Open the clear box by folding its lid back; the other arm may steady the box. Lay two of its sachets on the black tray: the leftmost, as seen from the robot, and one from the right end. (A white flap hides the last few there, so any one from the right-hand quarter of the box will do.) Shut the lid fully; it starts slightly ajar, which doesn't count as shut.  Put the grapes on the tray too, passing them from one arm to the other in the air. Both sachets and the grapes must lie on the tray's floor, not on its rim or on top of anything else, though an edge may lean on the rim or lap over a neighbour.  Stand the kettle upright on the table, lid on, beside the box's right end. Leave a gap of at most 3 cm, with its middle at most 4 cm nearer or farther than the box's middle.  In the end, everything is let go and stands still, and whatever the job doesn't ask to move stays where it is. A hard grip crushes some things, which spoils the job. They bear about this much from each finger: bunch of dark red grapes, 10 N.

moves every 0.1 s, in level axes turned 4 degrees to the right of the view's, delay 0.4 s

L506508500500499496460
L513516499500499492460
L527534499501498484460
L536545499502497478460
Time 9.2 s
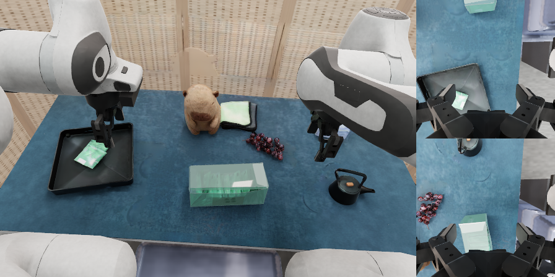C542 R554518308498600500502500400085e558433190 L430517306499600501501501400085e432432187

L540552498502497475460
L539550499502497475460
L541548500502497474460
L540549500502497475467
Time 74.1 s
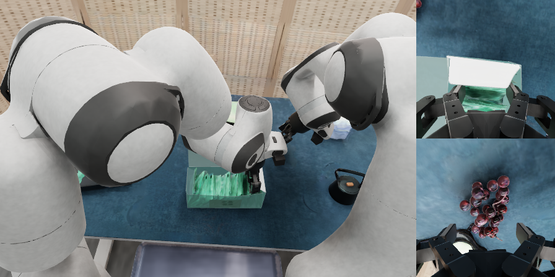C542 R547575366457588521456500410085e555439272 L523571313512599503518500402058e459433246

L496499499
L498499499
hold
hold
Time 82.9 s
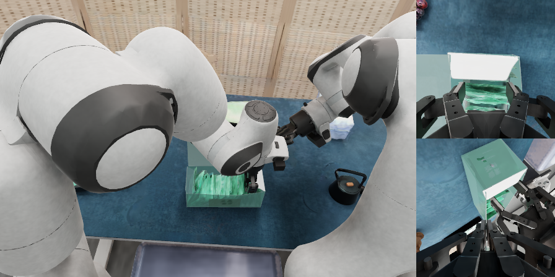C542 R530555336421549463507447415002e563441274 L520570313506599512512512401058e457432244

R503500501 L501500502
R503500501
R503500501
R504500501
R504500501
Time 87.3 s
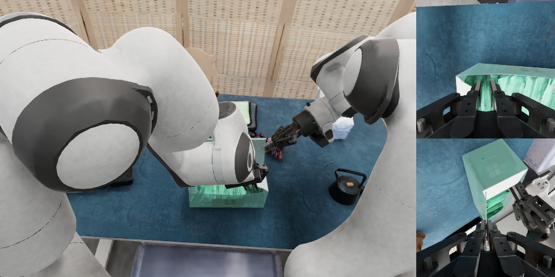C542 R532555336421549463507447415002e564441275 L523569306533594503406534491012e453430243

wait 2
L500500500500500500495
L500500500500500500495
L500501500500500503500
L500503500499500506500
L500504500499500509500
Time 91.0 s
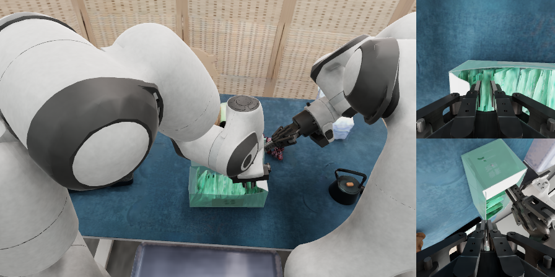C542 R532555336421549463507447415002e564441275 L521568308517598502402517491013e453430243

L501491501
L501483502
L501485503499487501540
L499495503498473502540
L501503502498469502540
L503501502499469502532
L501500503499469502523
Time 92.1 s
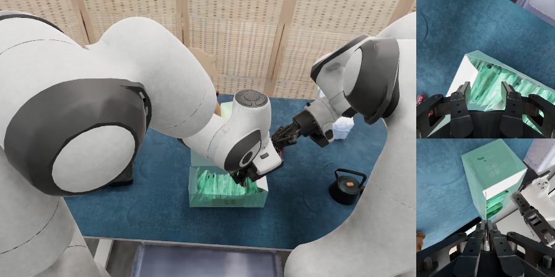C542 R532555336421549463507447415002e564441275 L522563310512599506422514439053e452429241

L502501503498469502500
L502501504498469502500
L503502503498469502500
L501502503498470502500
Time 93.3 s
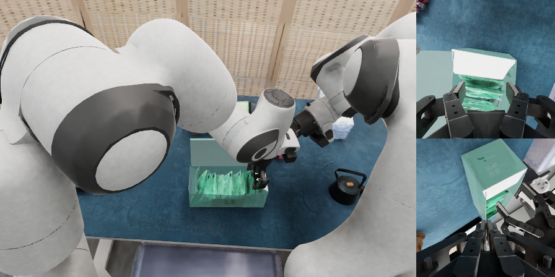C542 R532555336421549463507447415002e564441275 L524566313498600505523505403058e458432244

hold
hold
L502502501
L503504502
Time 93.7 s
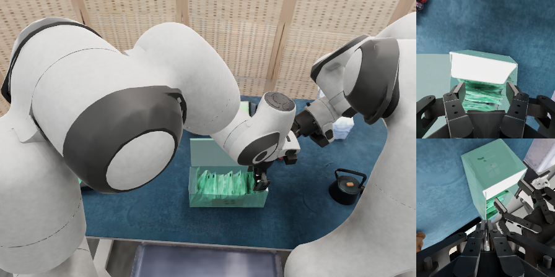C542 R532555336421549463507447415002e564441275 L524567313499600505523505403058e460433245

L503505502
L502506501
L501504501
L501503501
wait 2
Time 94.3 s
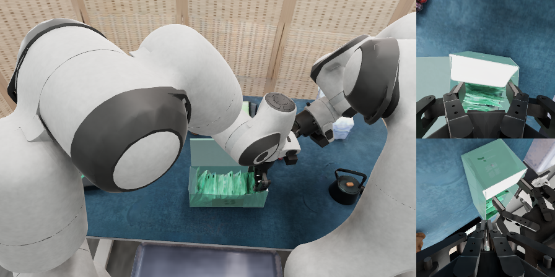C542 R532555336421549463507447415002e564441275 L525569313498600505523505403058e461433246

hold
hold
hold
hold
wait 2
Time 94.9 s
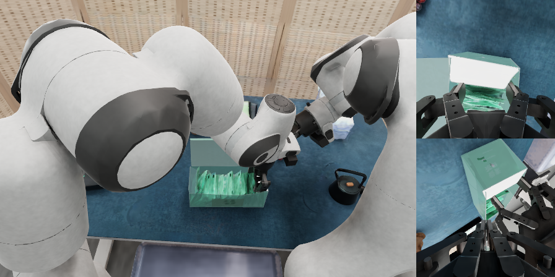C542 R532555336421549463507447415002e564441275 L525569313499600505523505403058e461434246

L499500500
hold
L497500500
L495500499
L494500499
L493499498
L493499498
L492499499
L493500499
L494500499
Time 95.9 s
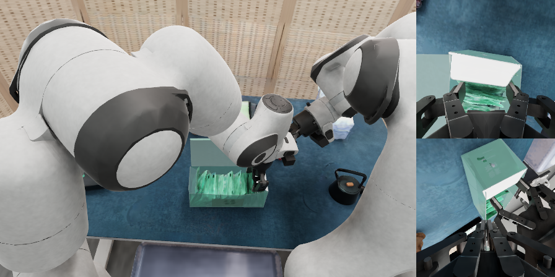C542 R532555336421549463507447415002e564441275 L523570313499600505523505403058e461433246

L497500499
L498500499
hold
hold
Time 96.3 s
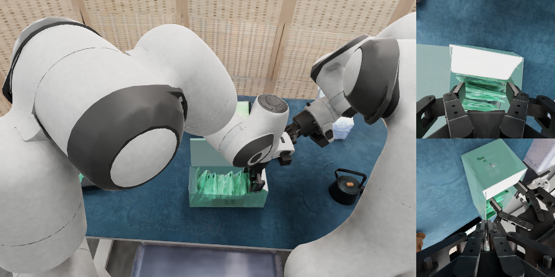C542 R532555336421549463507447415002e564441275 L521570313499600505523505403058e459433246

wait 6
L500498500504501501500
L501497500508502502500
L503498500506509501500
L504500501502514500500
L503501503499514500500
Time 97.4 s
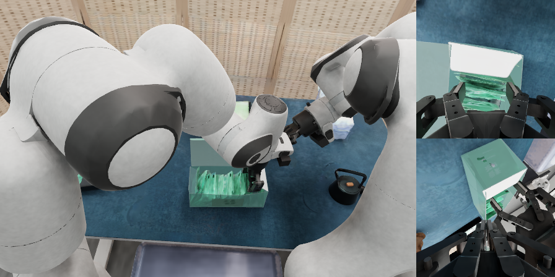C542 R532555336421549463507447415002e564441275 L521569313498600507522507403058e459432245

L505501502499513500500
L505501501499507500500
L503501501
hold
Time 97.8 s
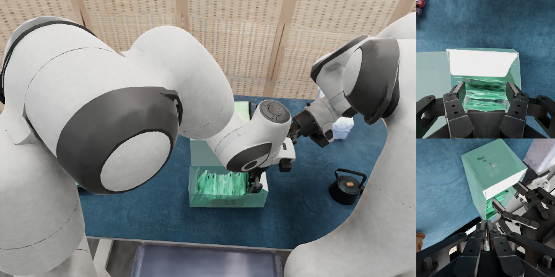C542 R532555336421549463507447415002e564441275 L522569313499599513505513401058e459432244

hold
hold
L502501500499502499500
L502501500498504500500
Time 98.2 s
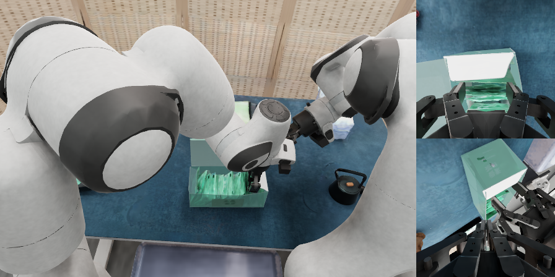C542 R532555336421549463507447415002e564441275 L522569314499599512499512401058e459432245

L501501501496503500500
L500502501494502500500
L500502500495501500500
L500501500496500500500
hold
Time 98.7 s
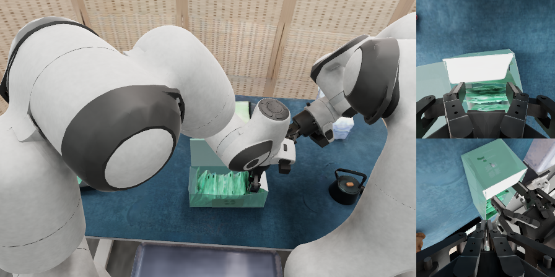C542 R532555336421549463507447415002e564441275 L523569314500600510496510401058e459433245

hold
hold
hold
hold
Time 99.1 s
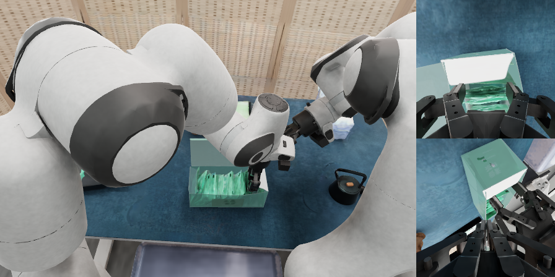C542 R532555336421549463507447415002e564441275 L523570314500600504496504400058e460433247

hold
L499500500500499500500
L498500500500497500500
L496500499500496500500
L496500499500496500500
L495500499500496500500
L496500499500496500500
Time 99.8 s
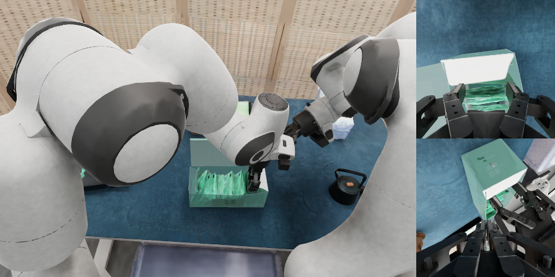C542 R532555336421549463507447415002e564441275 L523570314500600503498503400058e460433247

L496500499500497500500
L496500499500497500500
L498500499
hold
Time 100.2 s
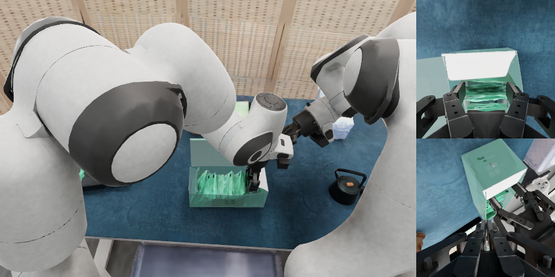C542 R532555336421549463507447415002e564441275 L521570314500600503503503400058e459433247

hold
hold
L499499499503500500500
L499498499506500500500
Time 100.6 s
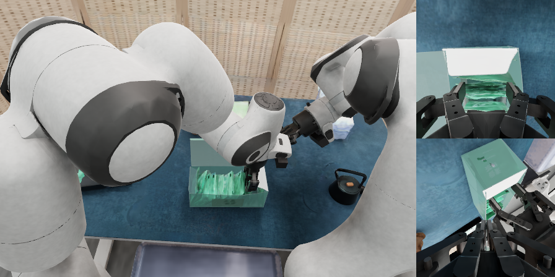C542 R532555336421549463507447415002e564441275 L521570314500600503506503400058e459433246

L499498498506501502494
L498498497503502503494
L498499497502503503490
L498499497502504503494
L498499495503504503489
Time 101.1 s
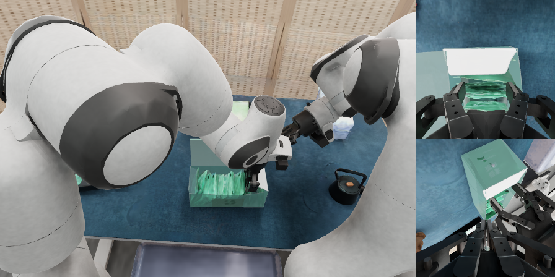C542 R532555336421549463507447415002e564441275 L521569313499600509505509401056e458432245

L499498496503504502493
L499497495503506502489
L499497496503507502494
L499498496504508503489
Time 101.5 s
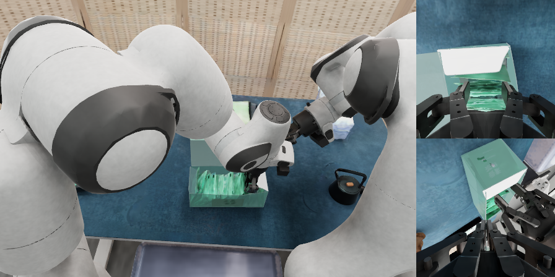C542 R532555336421549463507447415002e564441275 L520569311496599512499512401044e458432244

L500498497505509504493
L500498496506511504489
L500498496506513504494
L499499495506517503490
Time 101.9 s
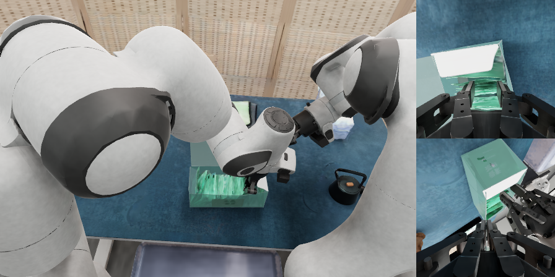C542 R532555336421549463507447415002e564441275 L520568310494598517488516402030e457431242

L499499497506520502494
L498500498503511501500
L498499500
hold
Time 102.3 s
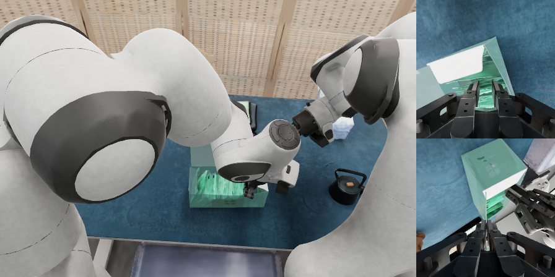C542 R532555336421549463507447415002e564441275 L521568308493596527466523409017e456430241

hold
hold
hold
L501492502500502500500
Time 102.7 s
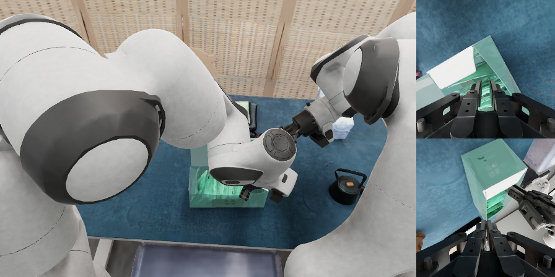C542 R532555336421549463507447415002e564441275 L520568307495595530457525413013e455430240

L501486503500504500500
L501487503501518502500
L501495501501531504500
L501502500500535503500
L500501502500535502500
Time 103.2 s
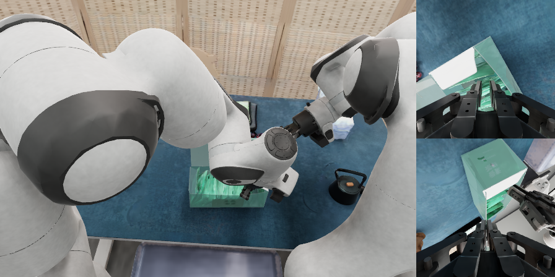C542 R532555336421549463507447415002e564441275 L521565308496595530455525415013e454429240

L502499502500535502500
L502500500500534503500
L503500500500533503500
L502500500500529502500
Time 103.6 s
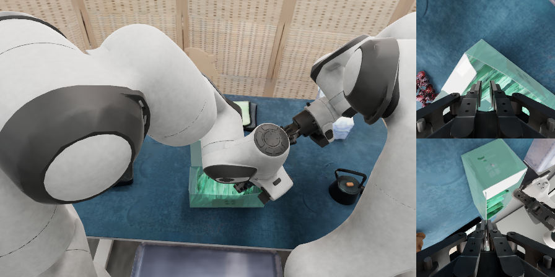C542 R532555336421549463507447415002e564441275 L522564308506595531417522448013e451429239

L501500500499519501500
L500500500499512501500
L502499500500512501500
L500500501500507500500
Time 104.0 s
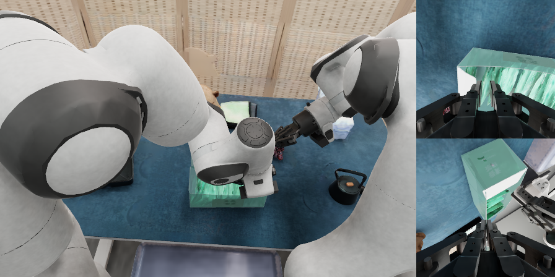C542 R532555336421549463507447415002e564441275 L523564308516595526402518494013e451429240

hold
hold
hold
hold
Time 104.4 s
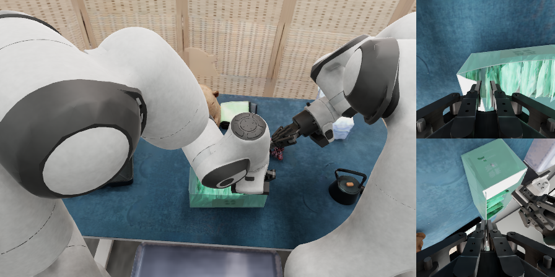C542 R532555336421549463507447415002e564441275 L523564308518596522402517509013e451429240

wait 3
L501502497504498505500
L502505493507497509500
L503507493508497509500
L503507496507497507500
L499508500503498503500
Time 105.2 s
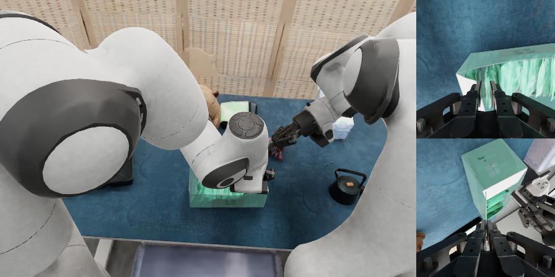C542 R532555336421549463507447415002e564441275 L523564307517596523402516509013e451429240

L499508501
L500505500
L500502500
hold
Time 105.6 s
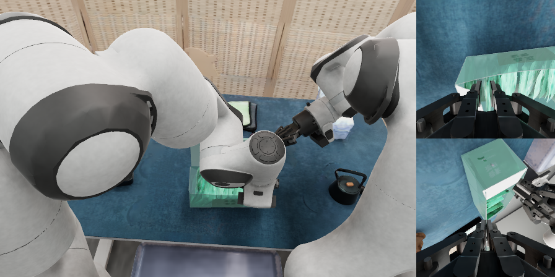C542 R532555336421549463507447415002e564441275 L524568305506594532400505506013e453429241

hold
L501500499500500500487
L501499499500500500487
L501499499500500500490
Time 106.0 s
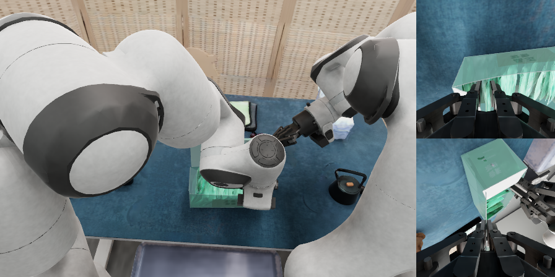C542 R532555336421549463507447415002e564441275 L524569305507594532400505506013e454430242

hold
hold
hold
hold
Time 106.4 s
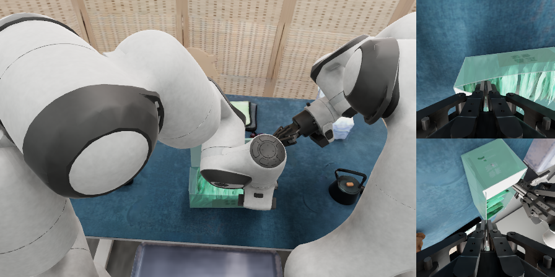C542 R532555336421549463507447415002e564441275 L524569305507594532400505506001e454430241

hold
L500495500
L499489500
L499482501
L499479502
L499482502
L499486501
L499494501
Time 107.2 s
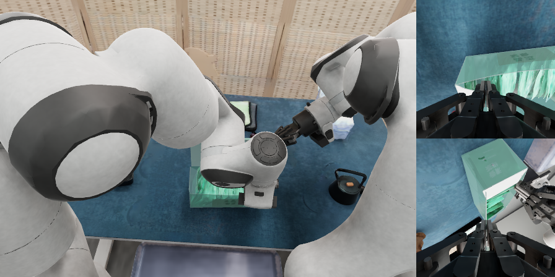C542 R533555336421549463507448415002e564441275 L524564305507594532400505506001e452429239

L500498501
hold
hold
L500500502
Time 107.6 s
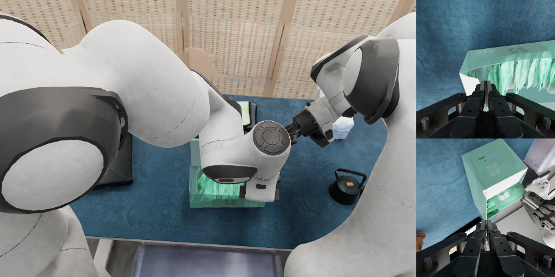C542 R533555336421549463507448415002e564441275 L524558305507594532400505506001e447427236

L500500502
hold
hold
hold
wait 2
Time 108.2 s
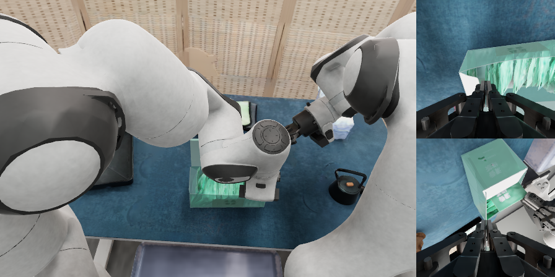C542 R532555336421549463507447415002e564441275 L524558305507594532400505506001e447427235

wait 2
L500491500
L500481500
L499467500
L498460498
L489464497
L479469496498500501499
L457484494496500500499
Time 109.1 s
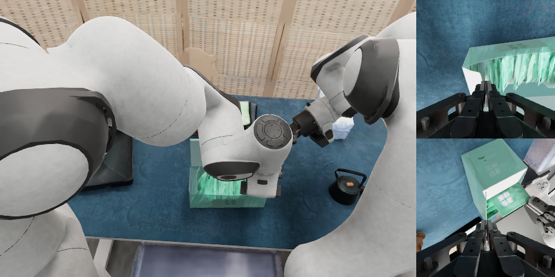C542 R532555336421549463507447415002e564441275 L524552306507594533400506506001e443426232

L442492492495500500499
L434498491494500499499
L437496491495500499499
L439495492495501499499
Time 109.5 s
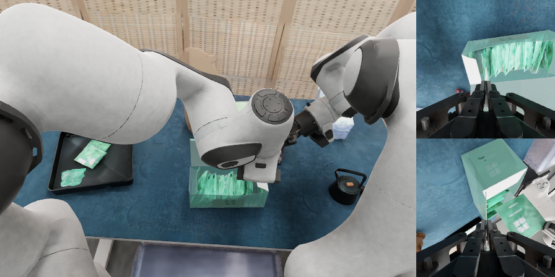C542 R532555336421549463507447415002e564441275 L516539305506595531400505506001e429425223

R500499500 L438496491495501499499
R500499501500499500498 L439498497495500499499
R500498503 L440500502495500499499
R500498505500498500498 L449505515493488505499
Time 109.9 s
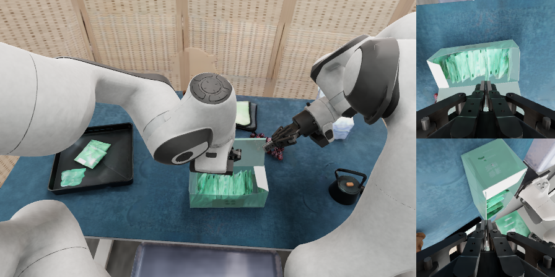C542 R532555336421549463507447415002e564441275 L489537302507597524400506506001e411428211

R500499506500498500498 L456508523491476510499
R500500505 L466510536490472514499
R500500504500498500498 L469512542490472513499
R500500503 L466512543490471512499
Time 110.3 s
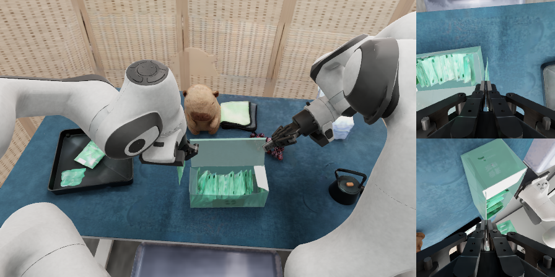C542 R532554336421549462508448415002e564442275 L463538304506599515400506497001e404432204

R500501502 L467512542490471512499
L468512542489471513499
L467512543489471513499
L468511544490471512499
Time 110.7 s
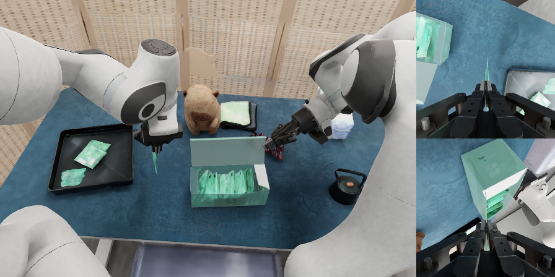C542 R532555338422549460510448415002e564443277 L448543320483598498412484456001e421426222

L468510543490471512499
L468509542490471512499
L469510544489470512499
L471511542490470511499
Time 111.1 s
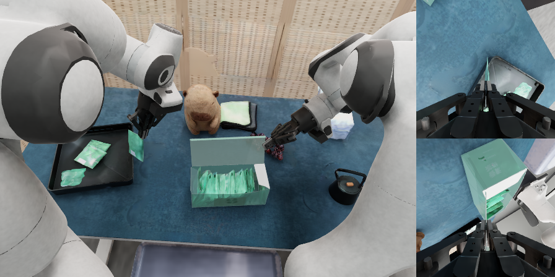C542 R532555338422549460510448415002e564443277 L433549338471592474444461427001e439432251

L473510539490472511499
L486504524494484506499
L493504516494489504499
L494508513494487505499
